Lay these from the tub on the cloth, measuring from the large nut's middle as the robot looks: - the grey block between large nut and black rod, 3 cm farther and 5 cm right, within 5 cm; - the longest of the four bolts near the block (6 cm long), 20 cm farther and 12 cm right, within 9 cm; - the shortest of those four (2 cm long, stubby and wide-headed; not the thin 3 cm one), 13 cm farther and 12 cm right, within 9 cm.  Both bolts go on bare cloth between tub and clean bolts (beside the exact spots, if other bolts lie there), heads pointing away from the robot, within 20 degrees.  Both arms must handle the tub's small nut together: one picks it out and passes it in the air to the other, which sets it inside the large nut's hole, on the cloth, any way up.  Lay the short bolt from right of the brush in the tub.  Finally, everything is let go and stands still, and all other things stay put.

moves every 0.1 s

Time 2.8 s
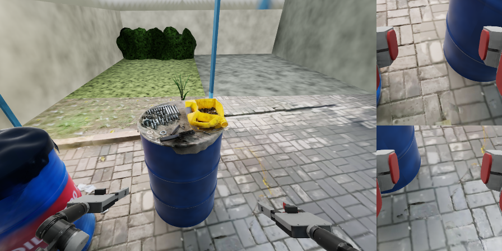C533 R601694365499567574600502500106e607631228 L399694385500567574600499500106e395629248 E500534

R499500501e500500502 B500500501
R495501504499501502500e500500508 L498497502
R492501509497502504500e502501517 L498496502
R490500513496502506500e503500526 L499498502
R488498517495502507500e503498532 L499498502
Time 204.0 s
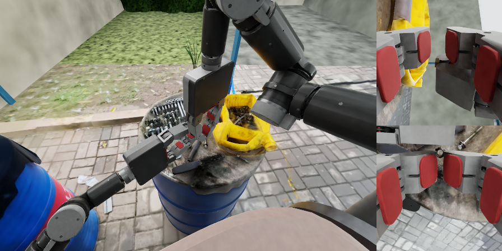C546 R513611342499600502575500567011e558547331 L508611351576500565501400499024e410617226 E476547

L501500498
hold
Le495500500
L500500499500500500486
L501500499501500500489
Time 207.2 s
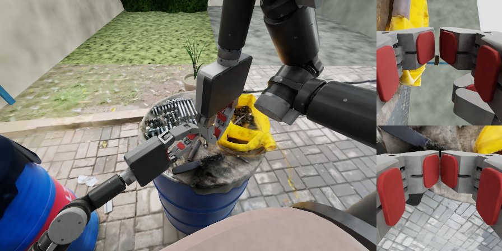C546 R521604334499600502575500567010e561545333 L508611350576499565500400498011e410617226 E476547

R504493498
R504490496
R502493498
R500498500
hold
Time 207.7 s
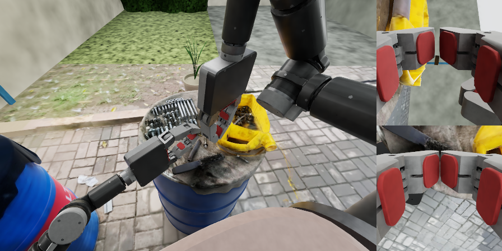C546 R521601333498600502575500567010e563543333 L508611350576499565500400498011e409617226 E476547

hold
L497501499503501507500
L494502499507503514500
L493501499509504515500
L493502499508504515500
L493504499508504516500
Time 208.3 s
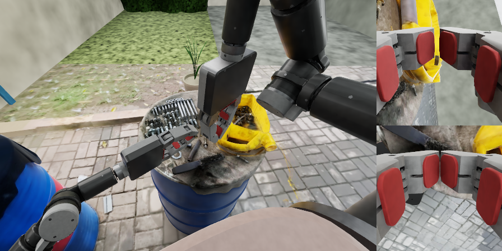C546 R521601333498600502575500567010e563543333 L506612349578510561524404485011e404614230 E476547

L493503500509504516500
L493504499509504515500e494492508
L493505499508504515500e497493507
L493505500508503515500
L493505500509504515500
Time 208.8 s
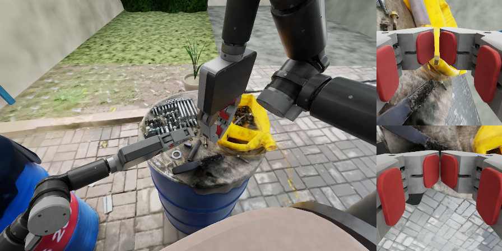C546 R521601333498600502575500567010e563543333 L503615349578522558546416470011e400610235 E476547

L494507498508504515500
L493507499508504516500e500494506
L494508498508504516500e504496505
L493506500508503514500
L493508500509504515500
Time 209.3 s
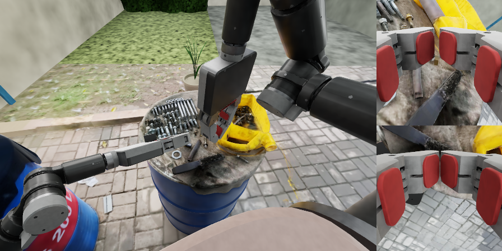C546 R521601333498600502575500567010e563543333 L499620348574536557566441453011e399606239 E476547

L494508498509504515500
L494509499508504514500e508500502
L495509499507504513500e513502501
L497504499504502509500
L497505499504502508500
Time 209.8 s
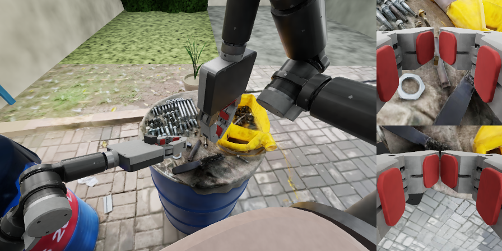C546 R521601333498600502575500567010e563543333 L496625347567546558574464443011e401605240 E476547

L497506499505502508500
L497506499505502508500e512504498
L498504499503502507500e515505498
L499503499502501505500
L498503500503501506500
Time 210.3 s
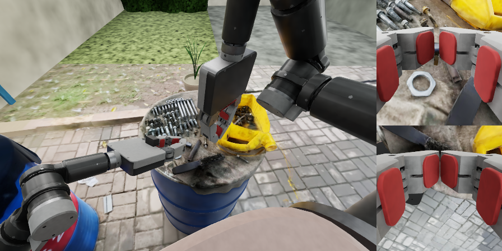C546 R521601333498600502575500567010e563543333 L494627347563550559576479438011e404606240 E476547

L498504499503502506500
L498503500503502505500e508503497
L498503500503501504500e511505496
L500502499502500503500
L499502499
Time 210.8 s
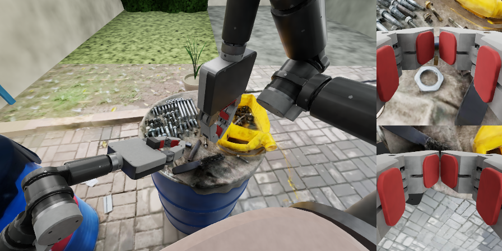C546 R521601333498600502575500567010e563543333 L493629347560553561576488436011e407606240 E476547

L499502500501501502500
L499503500502501503500
L499502500502501503500e509503497
L499502499501501503500e510503497
L500501499501500502500
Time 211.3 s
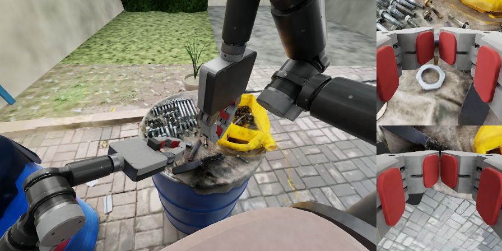C546 R521601333498600502575500567010e563543333 L493630347558554561575494434011e409607239 E476547

L499502500501500502500
L499502500501501502500
L499502500502501503500
L499502500502501503500
L499502499501501503500
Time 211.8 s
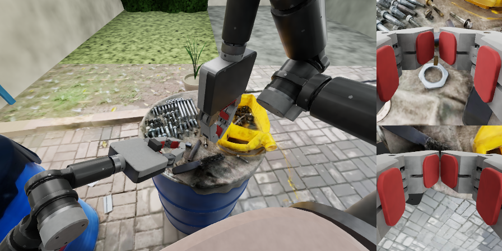C546 R521601333498600502575500567010e563543333 L493631347557555562574499433011e409607239 E476547

L499502499e508502498
L499501500501500502500e509503496
hold
hold
hold
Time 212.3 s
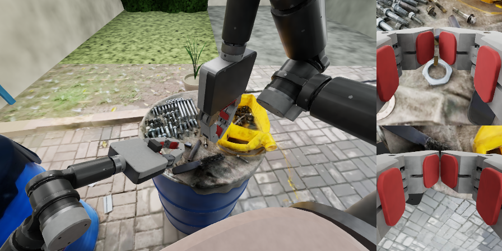C546 R521601333498600502575500567010e563543333 L491632347555556562574502433011e411608238 E476547

hold
L500502499
L500504499
L500504499
L500504499
L500503500
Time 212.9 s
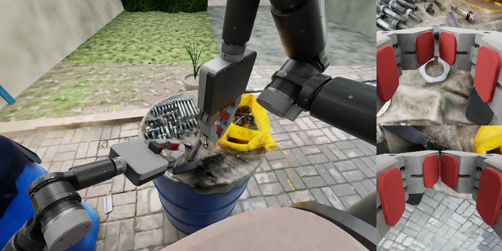C546 R521601333498600502575500567010e563543333 L492633346555556562574501433011e411609238 E476547

L500503500
L499502499
L499502499e505503496
L500503500e506503496
L501502500
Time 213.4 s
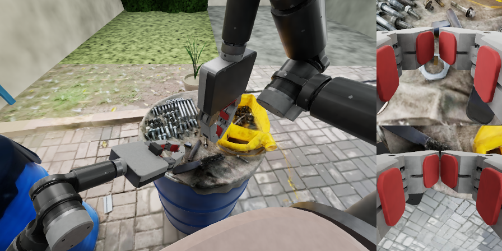C546 R521601333498600502575500567010e563543333 L492635346555556562574502433011e412610236 E476547

L500502499
L499502499
L499502500
L500502500
L500503500
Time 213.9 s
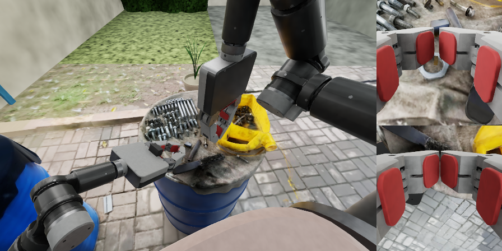C546 R521601333498600502575500567010e563543333 L492635346555556562574502433011e413610236 E476547

L500503500
hold
hold
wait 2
L499501501
L499501501
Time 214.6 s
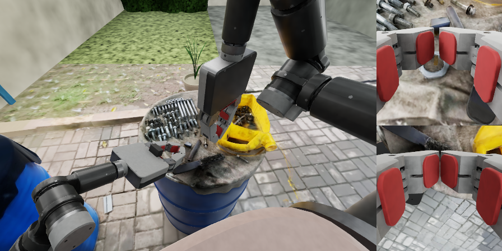C546 R521601333498600502575500567010e563543333 L492636346555556562574502433011e412610235 E476547

L499501501
L499502501
hold
hold
hold
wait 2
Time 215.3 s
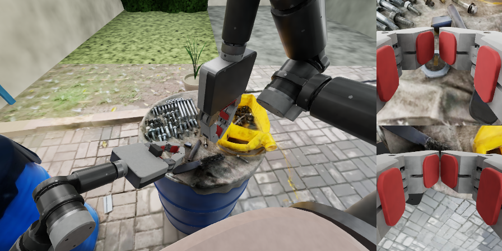C546 R521601333498600502575500567010e563543333 L492637346555556562574502433011e412610235 E476547

L500499500500500500513
L500498500500500500513
L499498500
L500497500
L500492500
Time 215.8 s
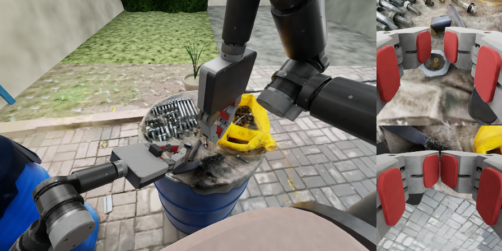C546 R521601333498600502575500567010e563543333 L492637346555556562574502433022e412610236 E476547

L500487500
L500490501
L500490501500500500489
L500487500500500500490
L501486500
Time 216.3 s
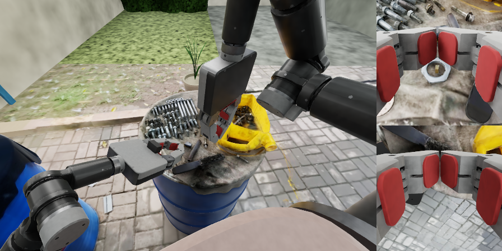C546 R521601333498600502575500567010e563543333 L491631346555556562574502433008e412608238 E476547

L498488497
L495489494
L494489494
L494489494
L495488494
